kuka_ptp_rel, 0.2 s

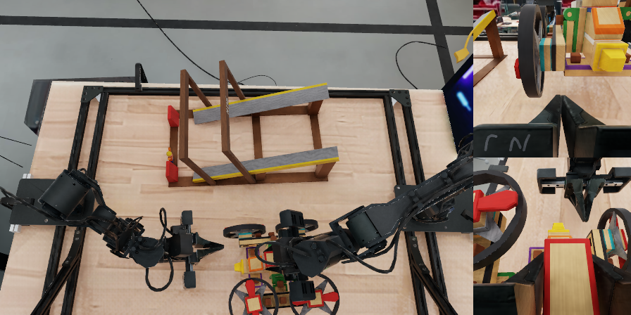R joints 28 93 64 -19 15 15, -159 -52 166, -7 69 -72, 100 10 0, 31. L joints -31 120 27 79 -36 -8, -116 65 71, 11 -97 -20, -99 -11 -1, 0. Camera -289 24 1029, 40 0 -92, 2 -100 1

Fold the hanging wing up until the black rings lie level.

R: GRIP(12.0)
L: PTP_REL {A1 2.99, A2 2.53, A3 5.29, A4 -2.32, A5 2.85, A6 0.83}
